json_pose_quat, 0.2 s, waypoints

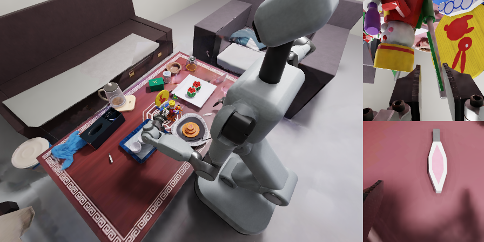R 244 -225 43, 48 60 -65, 78 -62 1, 86. L 485 97 156, 46 -79 -40, 79 57 -20, 17. Camera -49 535 1035, 36 -43 -83, -76 -65 0
{"right": {"position": [0.244, -0.225, 0.043], "rotation": [0.180, -0.816, -0.397, -0.380], "gripper": 0.086}, "left": {"position": [0.485, 0.097, 0.156], "rotation": [0.440, 0.332, 0.770, -0.323], "gripper": 0.017}}

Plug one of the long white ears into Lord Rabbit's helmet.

{"right": {"position": [0.249, -0.222, 0.040], "gripper": 0.079}, "left": {"position": [0.485, 0.097, 0.157], "gripper": 0.018}}
